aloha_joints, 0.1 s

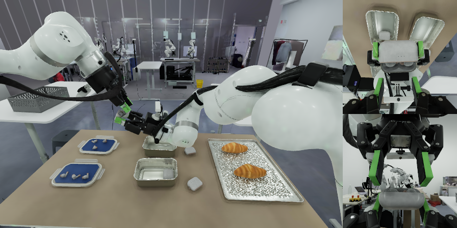R joints 35 26 -1 -110 127 88 -140, 461 172 297, -12 89 43, 99 14 0, 60. L joints -9 -16 -10 -116 -32 111 -106, 464 130 338, 6 -50 -87, 99 13 0, 47. Camera -83 -43 575, 90 0 -44, 1 -100 1
[-0.150, -0.285, -0.169, -2.026, -0.556, 1.937, -1.843, 0.56, 0.616, 0.455, -0.014, -1.922, 2.210, 1.540, -2.443, 0.72]

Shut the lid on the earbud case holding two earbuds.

[-0.152, -0.119, -0.308, -1.772, -0.193, 1.749, -2.122, 0.14, 0.616, 0.455, -0.014, -1.922, 2.210, 1.540, -2.443, 0.24]
